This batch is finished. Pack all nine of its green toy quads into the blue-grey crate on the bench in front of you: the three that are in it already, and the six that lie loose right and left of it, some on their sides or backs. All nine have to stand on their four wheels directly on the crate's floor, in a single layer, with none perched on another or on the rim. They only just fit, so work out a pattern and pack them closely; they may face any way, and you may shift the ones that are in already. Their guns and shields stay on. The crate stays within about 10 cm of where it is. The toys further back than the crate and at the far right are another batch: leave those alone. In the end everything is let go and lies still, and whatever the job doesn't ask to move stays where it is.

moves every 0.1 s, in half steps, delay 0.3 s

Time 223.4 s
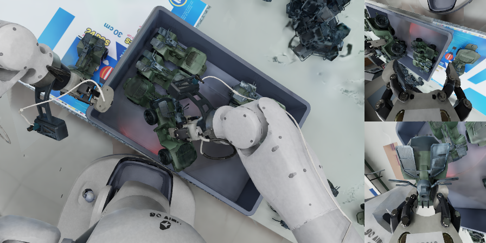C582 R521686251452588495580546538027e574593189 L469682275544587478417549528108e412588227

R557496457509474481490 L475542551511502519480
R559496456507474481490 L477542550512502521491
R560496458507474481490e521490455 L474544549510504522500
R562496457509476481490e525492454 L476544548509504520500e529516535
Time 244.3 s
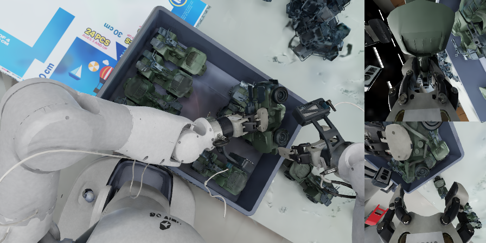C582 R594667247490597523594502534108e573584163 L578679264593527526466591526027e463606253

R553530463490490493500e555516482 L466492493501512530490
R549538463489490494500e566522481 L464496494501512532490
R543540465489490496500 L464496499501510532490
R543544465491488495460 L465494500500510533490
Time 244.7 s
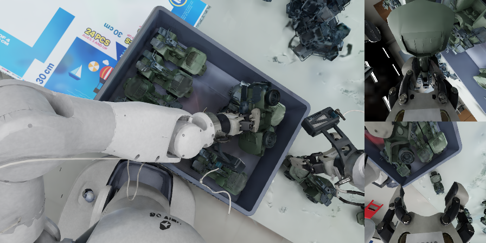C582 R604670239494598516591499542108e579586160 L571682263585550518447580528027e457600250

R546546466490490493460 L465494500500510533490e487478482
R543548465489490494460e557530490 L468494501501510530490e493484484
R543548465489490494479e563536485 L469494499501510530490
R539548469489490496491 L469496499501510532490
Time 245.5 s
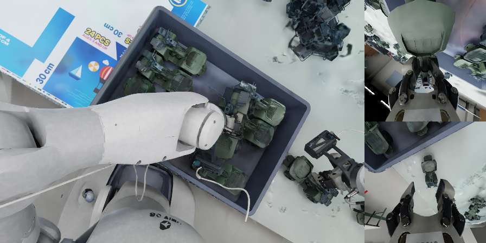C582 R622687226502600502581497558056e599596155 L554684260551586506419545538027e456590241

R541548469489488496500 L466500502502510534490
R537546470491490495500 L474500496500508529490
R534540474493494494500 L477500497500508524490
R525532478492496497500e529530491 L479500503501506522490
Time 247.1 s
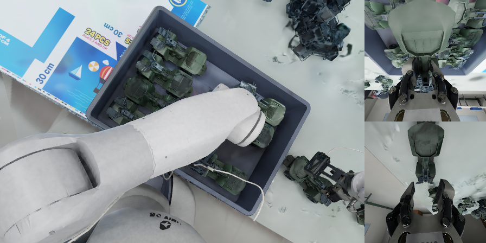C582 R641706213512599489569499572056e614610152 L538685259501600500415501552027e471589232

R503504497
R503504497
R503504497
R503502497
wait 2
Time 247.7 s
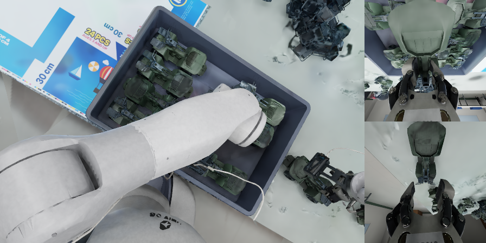C582 R641707213512599489569500572056e615611152 L538685259501600501415500552027e471589232

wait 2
R500528500 L500508500504504500490
R498556501 L501516502511508500490
R491568500 L499542498506506499490
R491562500 L500560496
R494554501 L498572495
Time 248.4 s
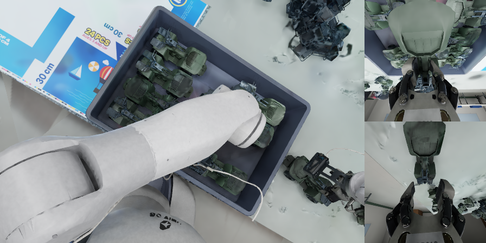C582 R642712213513598488570499571056e616613153 L538687260501600505416498554027e472590232

R494548501 L498572496
R494540501 L498572495e509538540
R496534502 L498572495e506542543
R496520502498498501460 L499566492
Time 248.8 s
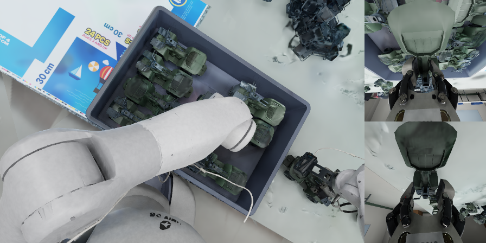C582 R641723212513598488570499572056e620619155 L538699260502600506417498555027e474594236

R496508502500498500460 L499560494
R497500503500500500460 L498552496
R496502500501500502472 L499548498
R496502500501500502472 L502540499e503532525
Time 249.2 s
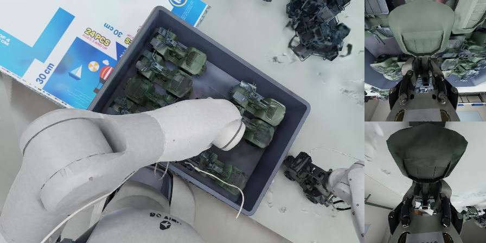C582 R642727213513598488569499572029e621622156 L538712259502600505417498555027e476601242

R496502500501500502472 L502536499e499532527
R496484500 L505528496
R496466500 L503524497
R499448503 L502522499
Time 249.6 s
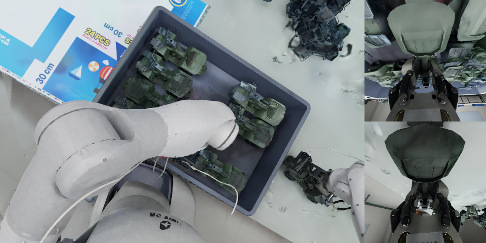C582 R641727213513598488569499572029e621621156 L538721259501600505417498555027e478606245

R502442504 L500522500
R502436504 L501512502500500500515
R502430504499498498490 L502504499500500500515e494512511
R500424504501496497490 L503502501500500500519e492510512
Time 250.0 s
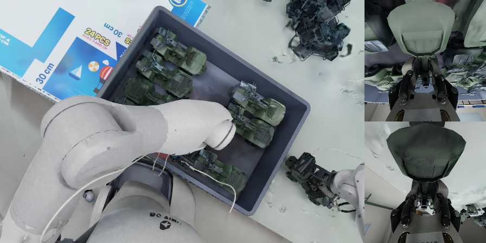C582 R640719212512599488569501572028e619617154 L538725259501600505417498555027e478610247

R499422507501496497490 L502502495497500499509
R498448505
R491446509501496497490 L502472499
R479430512502494499490 L502446499
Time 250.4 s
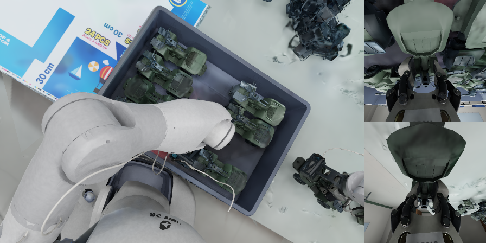C582 R639706212512599487568501573028e614610152 L538726259501600505417498555047e478610248

R471424518503494497490 L498424505502500499505
R465432520501494497490e473474494 L492416506502500499505
R468452517e485486496 L484420514502500499505
R472468517 L478428519
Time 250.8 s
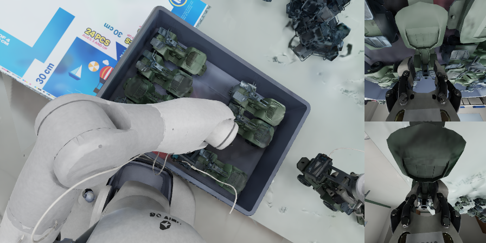C582 R636694214513599488566500575028e609604152 L537717259501600504417498555049e475606247

R475472513502496499490 L473432519
R472474515 L465440525
R467476515501496497490 L458446528
R474482512 L466462522
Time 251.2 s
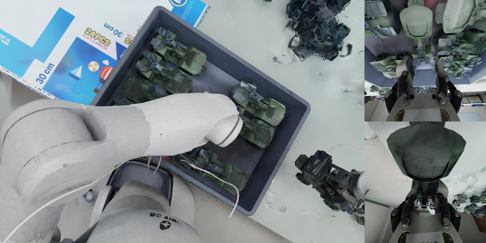C582 R629687217513599488564501577028e605600152 L533702262501600504417498555054e468597243

R471482513500496500490e493494503 L464466523
R464482516e490492507 L453466528
R455484522502496499490 L446466535
R454488521501494497490 L446470535
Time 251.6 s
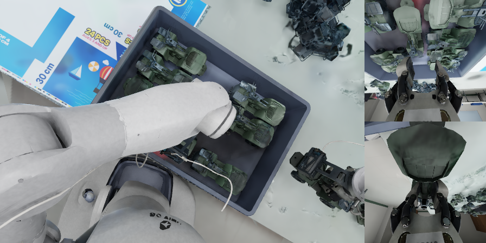C582 R624683219513598488563501578028e601597153 L526693266501600505417498556054e460591241

R454490519499494498490 L443474534e446494502
R452492520 L441478535e444496503
R452494520500496500490 L441482535
R454494519e490494516 L441484535
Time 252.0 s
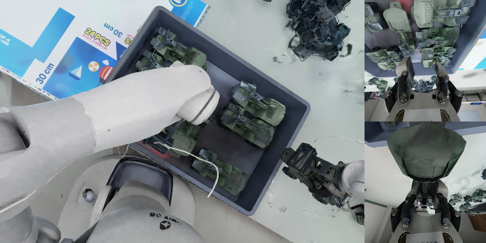C582 R615681223514598489561500579028e598595156 L515686273501600505417498556054e451589240

R454496519500494500490e491496515 L439486536
R453496521500494500490 L439486536
R450498520500494500490 L438486537
R450498520 L438488537
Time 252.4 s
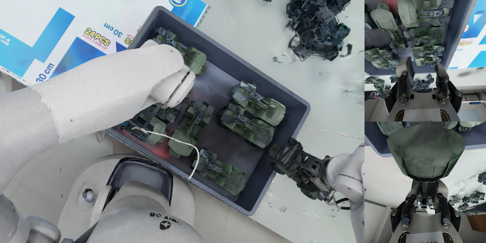C582 R606680227514599490560500580028e595593159 L504683280501600505417498556054e441588240

R452500520 L439488536
R452502520500494500490 L440486538
R452502520500494500490 L439486541
R452502520 L440486538
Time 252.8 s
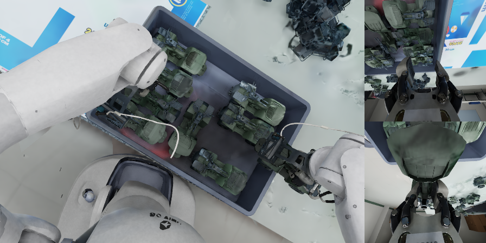C582 R596680230514599490558500582028e591591164 L492680287501600505417498556054e433588239

R454506519500496500490 L440486538
R454510521502494499490e490502526 L440486538e463512501
R456510520e492502526 L444488536e468512501
R470506511 L466494522
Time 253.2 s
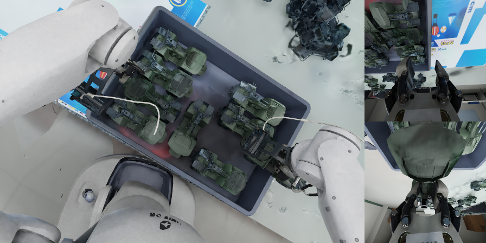C582 R587681234514599490556500583028e587590168 L480677295501600505417498556054e427589238

R477506508 L471494519
R478506510500498500490 L471494518
R475506509 L470494520
R480506509 L476496515
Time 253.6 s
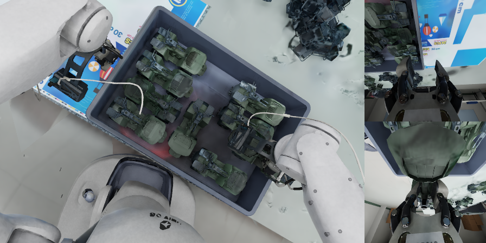C582 R581683237515598491554500584028e585590172 L472675300501600505417498556054e422591238

R484504507 L480496514
R487502506500498500490 L483498510
R489502505 L484498509e504494494
R489502505 L486498508e508492494
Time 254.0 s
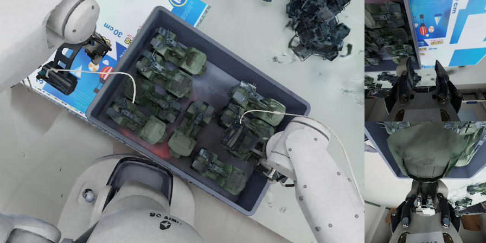C582 R578684238515598491554500584028e584590174 L467674303501600505417498556054e420591238

R489502505 L485496511
R487502506 L486498508
R491502504 L490498507
R495500502 L493500503
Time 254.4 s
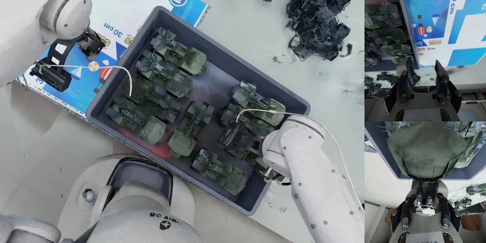C582 R576685239515598491553500585028e583590175 L465673304501600505417498556054e421591238

R496498502 L496502502
R496498502
R496498502
hold
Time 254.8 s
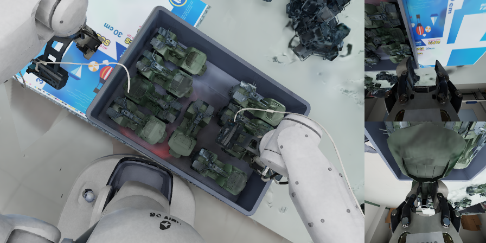C582 R575685239515598491553500585028e583590176 L464673305501600505417498555054e420591238

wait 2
R500508504498496501490
R501516506496494500490
R502542504
R501562502
R501572493
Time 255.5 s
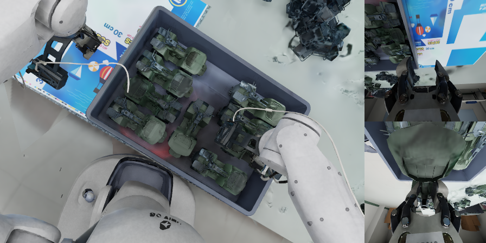C582 R575686240515598490551501586028e583591178 L463673305501600505417498555054e420591238

R501572493e526528534
R501572493e527532536
R497574493
R497568493
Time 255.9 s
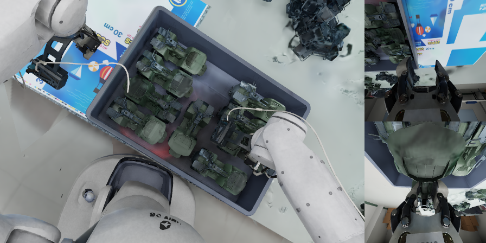C582 R575699241516598490551500586028e585595184 L463673305501600505417498555054e420591238

R501562493
R502554495
R501550493
R501542493e516526521
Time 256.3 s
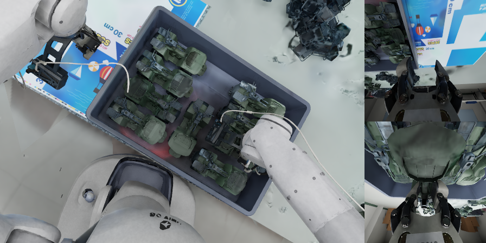C582 R575712241515598490551501586028e588600191 L463673305501600505417498555054e420591238

R501538493e517526519
R500532496
R498528496
R501524497
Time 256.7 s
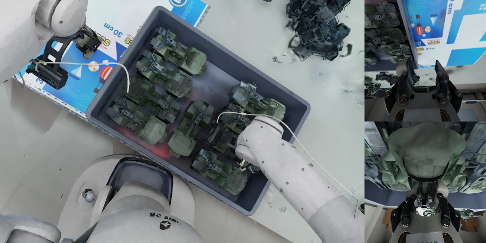C582 R575721240516598490551501586028e589604195 L463673305501600505417498555054e420591238

R501522497
R502514499500500500515
R504506500500500500515
R504502500500500500519
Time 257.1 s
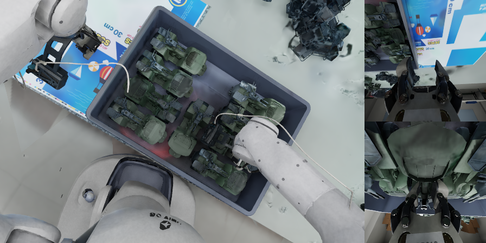C582 R575725240515598490551501586028e590607198 L463673305501600505417498555054e420591238

R504502500498500501509
R504476498500502500506
R503448497501506502500
R505424498509518505500
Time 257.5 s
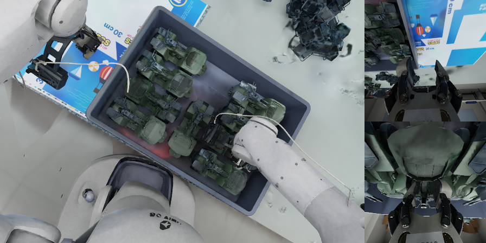C582 R575726241515598490550501586047e591606197 L463673305501600505417498555054e420591238

R510414498515528509500
R520410491516532510505e549476403
R528408485518532510505e553488395
R532412479518532511505
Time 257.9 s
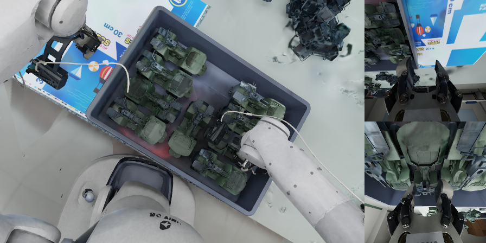C582 R575712240510599493561500579049e594602187 L463673305501600505417498555054e420591238

R541416475517534512500
R550424469516534510500
R553430467518534510500
R553442467516530510500e530530396
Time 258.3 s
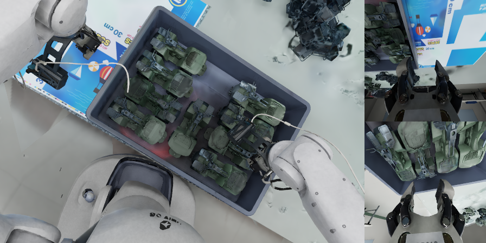C582 R582694236501600503578497562055e602600166 L463673305501600505417498555054e420591238

R551450468513528509500e525534410
R550458469513526509500
R550460469513526509500
R537472475510520507500
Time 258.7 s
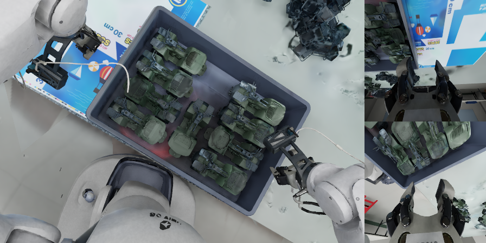C582 R593682230497599514590497543056e607603146 L463673305501600505417498555054e420591238

R524484485506512504500e486498465
R517492488503508503500e479488479
R517494488503506501500
R514494492503506503500
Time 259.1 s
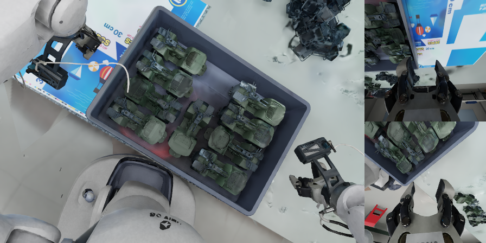C582 R600675226494597522595499530056e608608134 L463673305501600505417498555054e420591238

R510494493502506504500
R511494491e482488490
R511494491501504502500e480484489
R508498494
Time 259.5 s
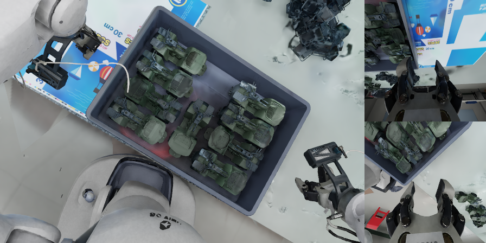C582 R603674224494597524597499526056e606607131 L463673305501600505417498555054e420591238

hold
hold
hold
hold
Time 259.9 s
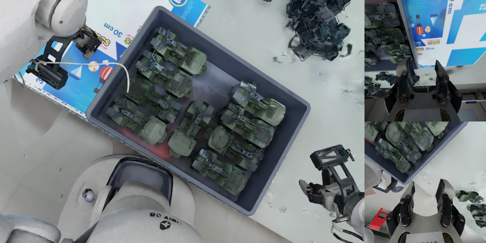C582 R605673223494597525597500524056e604605130 L463673305501600505417498555054e420591238

hold
hold
hold
hold
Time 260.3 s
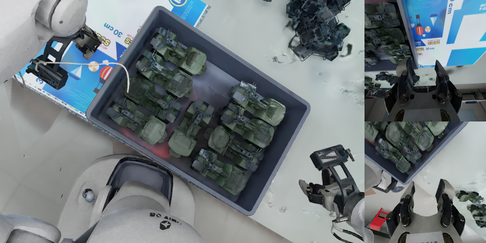C582 R605673223494597525597500524056e604605130 L463673305501600505417498555054e420591238

hold
hold
hold
hold
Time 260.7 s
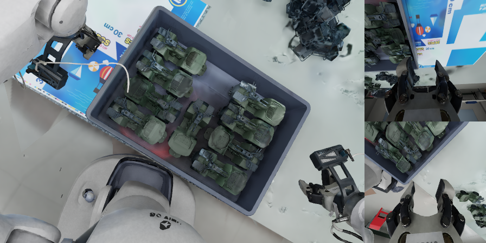C582 R604673223494597525597500524056e604605130 L463673305501600505417498555054e420591238

hold
hold
hold
hold
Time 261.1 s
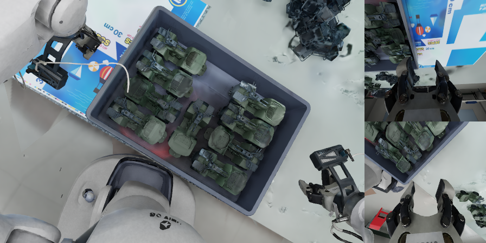C582 R604673223494597525597500524056e604605130 L463673305501600505417498555054e420591238

done
